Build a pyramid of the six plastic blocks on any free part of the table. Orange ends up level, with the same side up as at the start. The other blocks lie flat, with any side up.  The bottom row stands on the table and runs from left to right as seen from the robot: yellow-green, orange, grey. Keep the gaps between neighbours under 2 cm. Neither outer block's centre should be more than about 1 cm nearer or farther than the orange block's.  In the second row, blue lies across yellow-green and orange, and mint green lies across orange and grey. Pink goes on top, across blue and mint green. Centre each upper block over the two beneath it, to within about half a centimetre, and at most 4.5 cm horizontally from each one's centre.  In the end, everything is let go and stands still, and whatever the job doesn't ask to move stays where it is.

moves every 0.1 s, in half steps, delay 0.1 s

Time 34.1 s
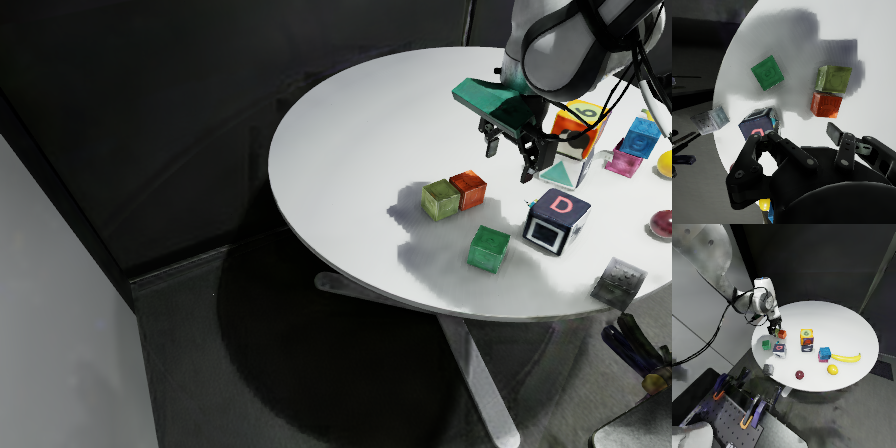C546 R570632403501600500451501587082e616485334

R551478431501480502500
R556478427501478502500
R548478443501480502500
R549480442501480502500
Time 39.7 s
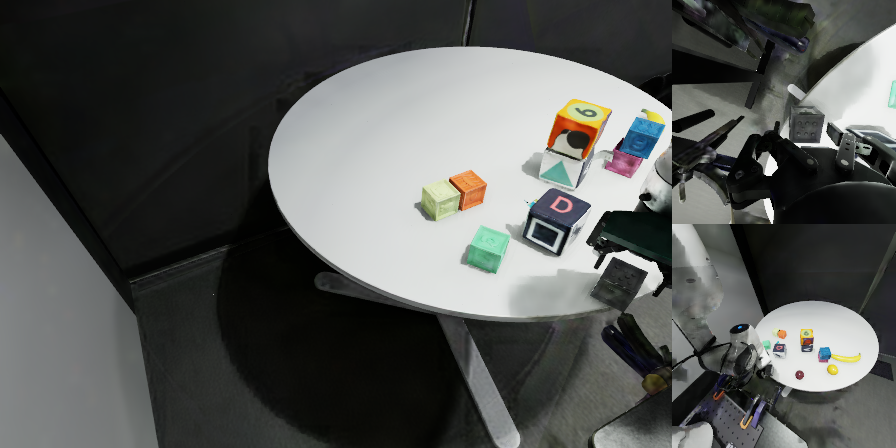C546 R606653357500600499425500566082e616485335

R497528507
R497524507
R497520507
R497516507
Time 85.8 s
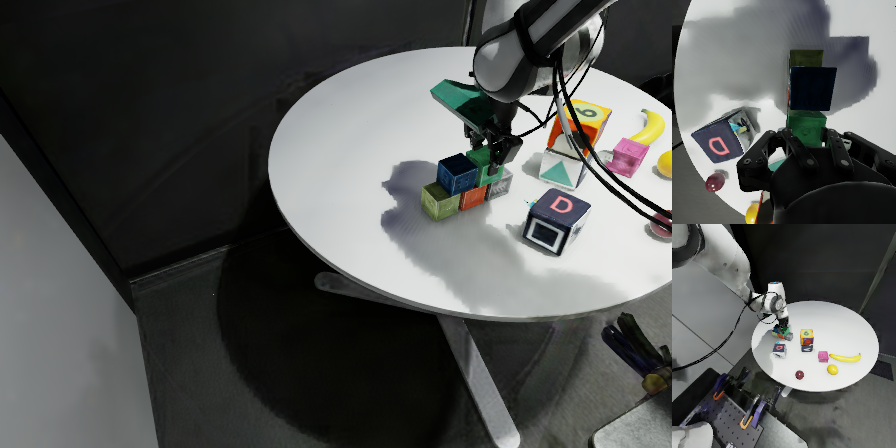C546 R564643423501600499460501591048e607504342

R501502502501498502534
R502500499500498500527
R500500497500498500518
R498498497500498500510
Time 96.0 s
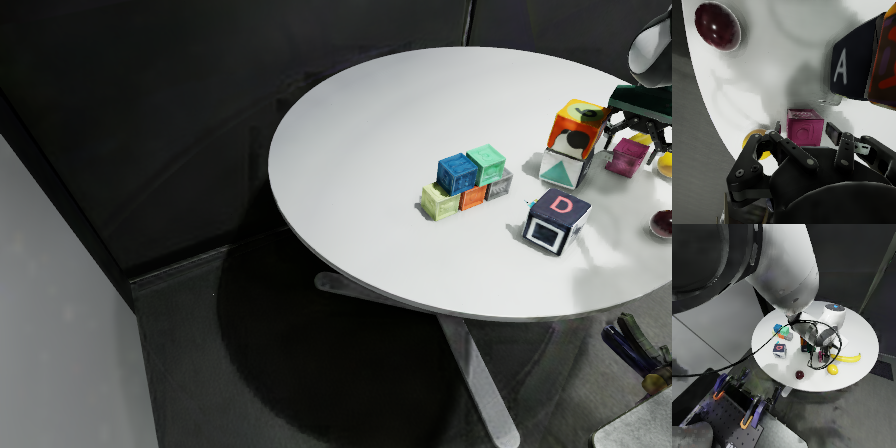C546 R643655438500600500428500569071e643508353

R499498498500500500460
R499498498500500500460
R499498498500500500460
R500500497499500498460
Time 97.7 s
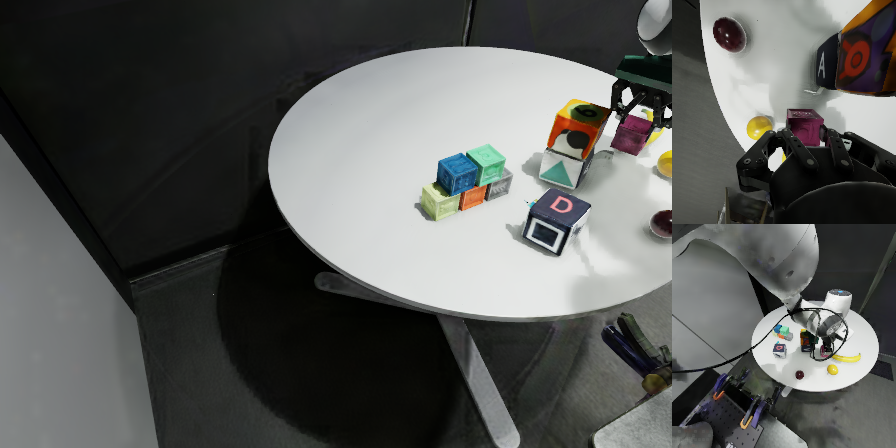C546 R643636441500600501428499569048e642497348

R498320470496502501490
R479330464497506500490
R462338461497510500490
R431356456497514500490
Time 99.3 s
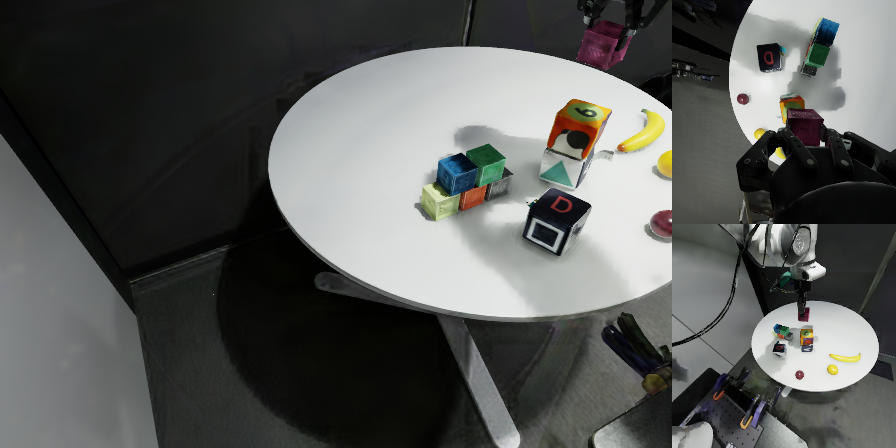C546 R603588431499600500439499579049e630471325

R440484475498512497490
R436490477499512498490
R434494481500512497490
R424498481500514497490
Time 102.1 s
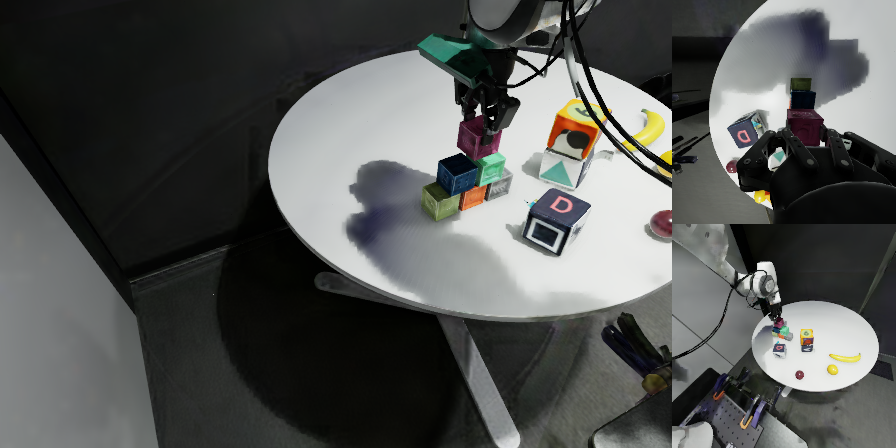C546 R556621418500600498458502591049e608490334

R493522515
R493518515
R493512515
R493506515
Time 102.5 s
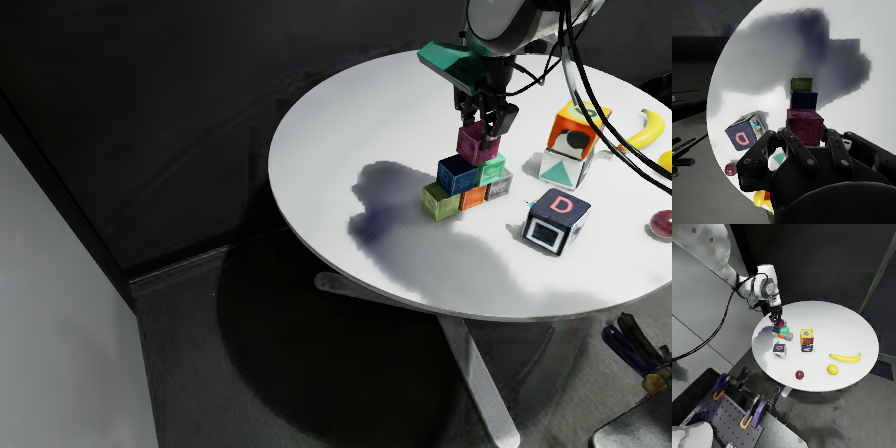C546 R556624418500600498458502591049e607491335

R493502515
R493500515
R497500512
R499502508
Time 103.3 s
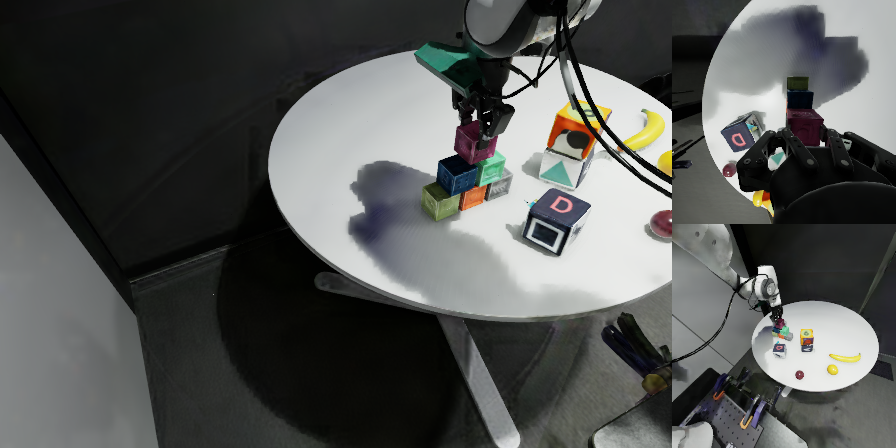C546 R555625420500600500459500591049e607493336

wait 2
R500504500
R500510500
R500516500
R500520500
R500520500
R500518503
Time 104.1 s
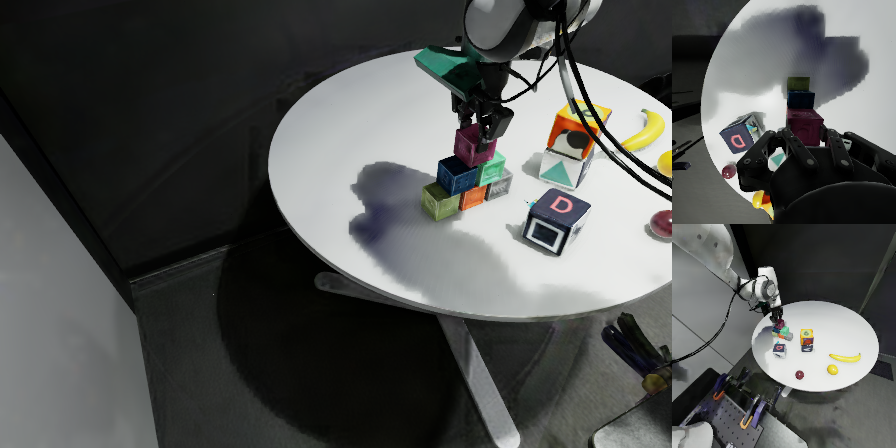C546 R555627419500600500459500591049e607494336

R500512503
R500506503
hold
hold
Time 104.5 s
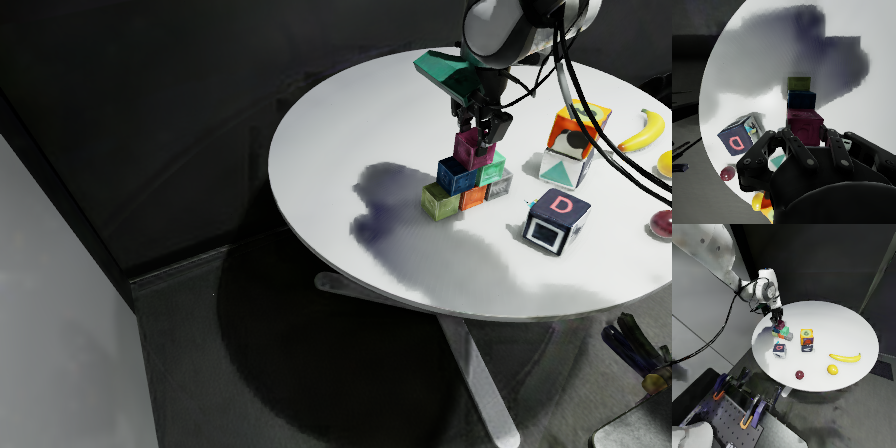C546 R555628419500600500459500591049e606494337

hold
R500502503500500500540
R501502502500500500540
R501502502500500500540
R500502500500500500533
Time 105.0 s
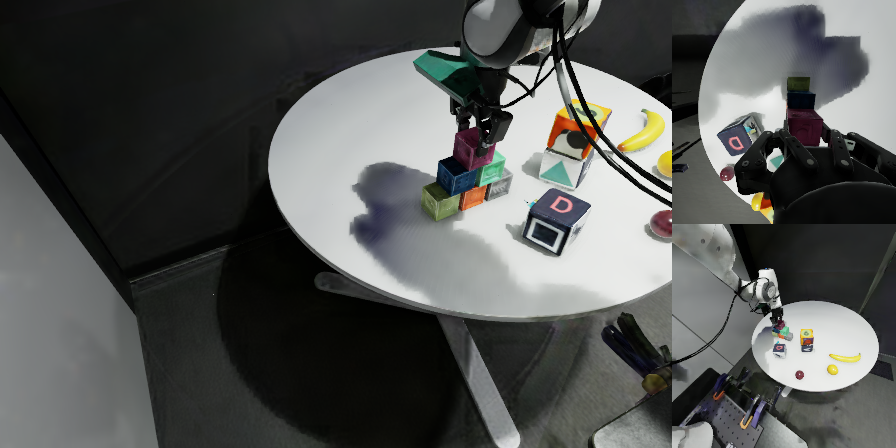C546 R555628420500600500459500591064e606495337

R500500500500500500524
R500500500500500500516
R500500500500500500507
hold
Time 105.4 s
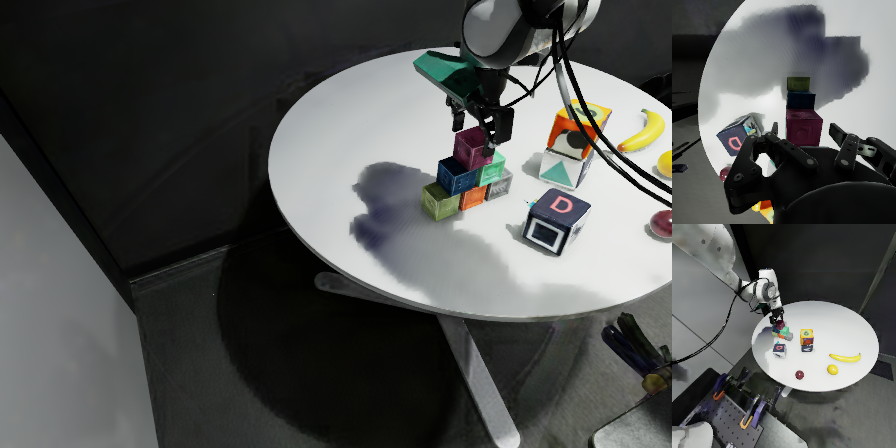C546 R555628420500600500459500591088e606495337

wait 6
R502482499
R502464499
R502426499
R504394495
R510372483
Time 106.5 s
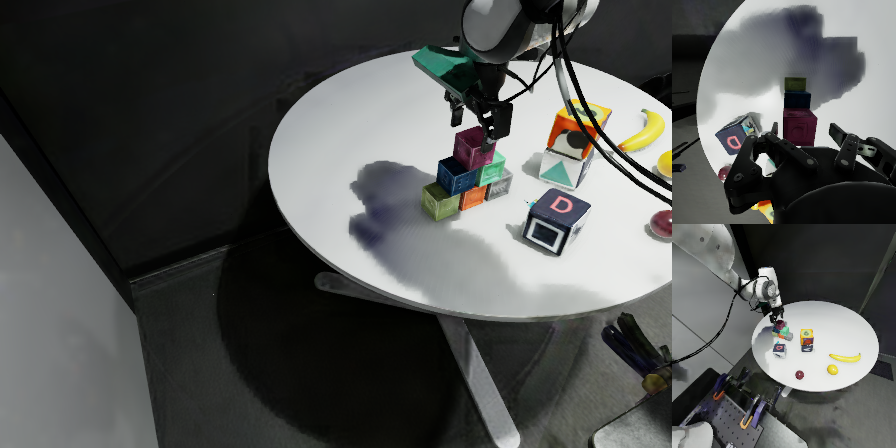C546 R553623422499600501459499591088e607492336

R516362471
R522386459
R527414448
R525450450495500496500
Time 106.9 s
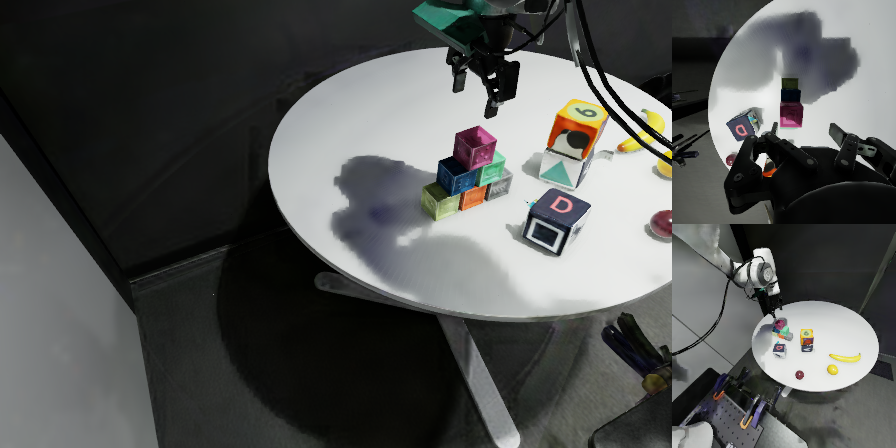C546 R553606422499600502459498591088e610485331

R522474455495500496500
R517488463495500496500
R514492468
R513490473
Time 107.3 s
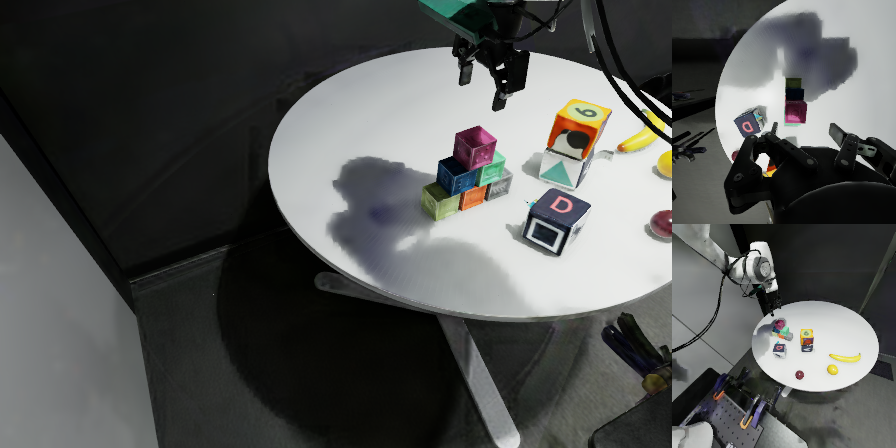C546 R555605419499600501459499591088e611482329

R511488475
R509486479
R508488484
R506492491
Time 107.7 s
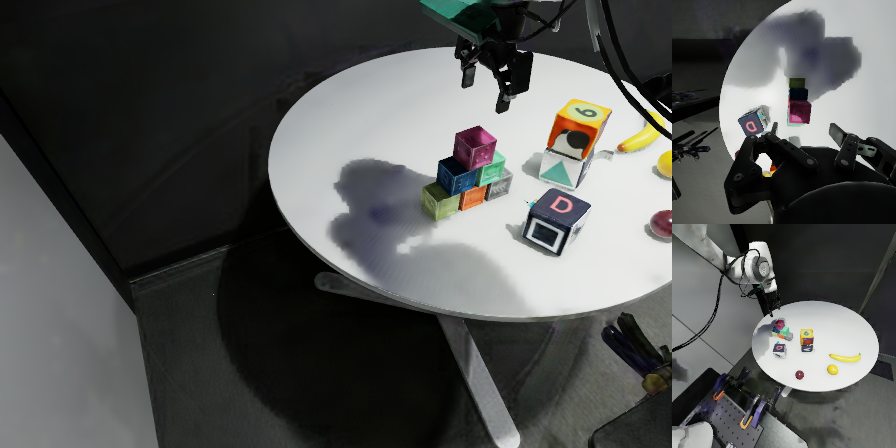C546 R556603417500600500459500591088e611480328

R505498496
hold
R501504504
R498504504
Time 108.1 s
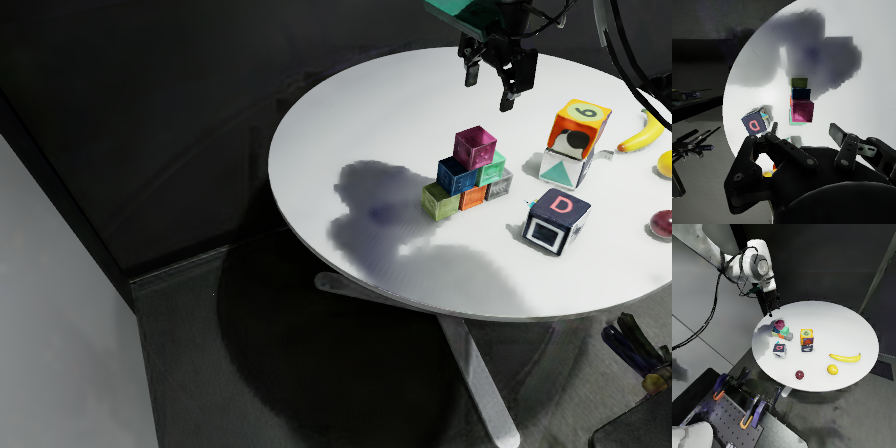C546 R557603416501600500459501591088e612479327

R496502505
R496502505
R496502505
R496502505
R496502505
R496502505
R496502505
R496502505
R496504505
R497504502
R497504502
R498504501
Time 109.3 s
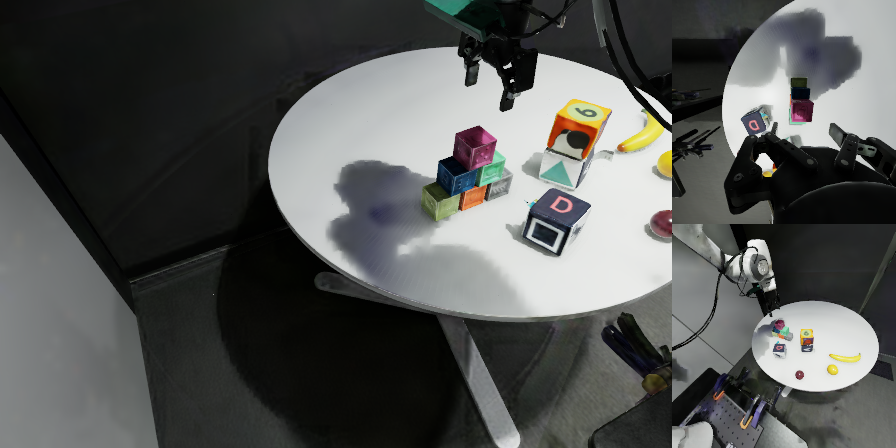C546 R556603416501600500459500591088e612479327

hold
hold
hold
hold
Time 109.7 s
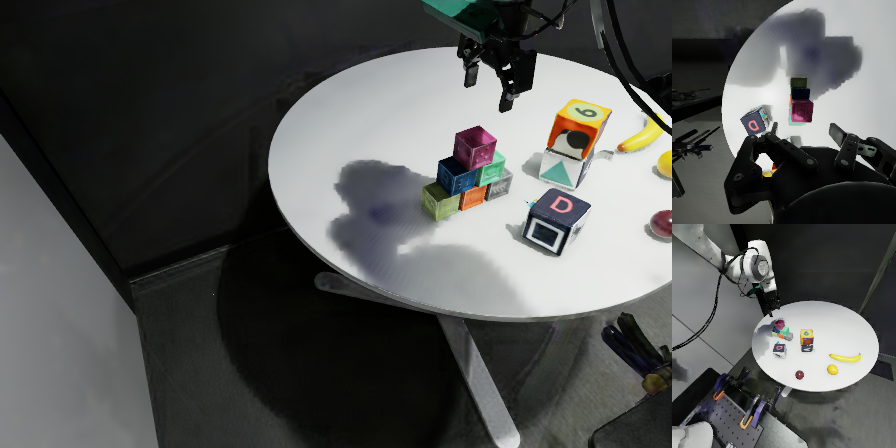C546 R556603416501600500459501591088e611480327

done
